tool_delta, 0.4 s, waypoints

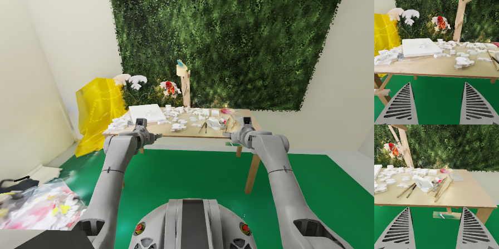R 275 448 756, 2 44 90, 100 -1 -2, 118. L -212 459 756, 0 45 89, 100 -1 0, 118. Base. Camera 545, 0 46 89, 100 0 0

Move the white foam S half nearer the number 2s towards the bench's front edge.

R500500500 B518507483
